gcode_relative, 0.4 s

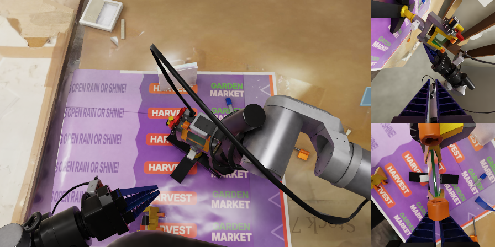R 355 -43 144, 13 30 -95, 94 -34 2, 9. L 224 80 206, 65 -75 -7, 50 36 79, 14. Camera 153 -4 862, 34 7 -94, 21 -98 0

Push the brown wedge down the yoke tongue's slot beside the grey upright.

T1 G91 G1 X-9.5 Y4.6 Z-0.1 A0.2 B0.5 C-10.1 S0.0
T2 G91 G1 X0.0 Y0.0 Z0.0 A0.0 B0.0 C0.0 S14.7
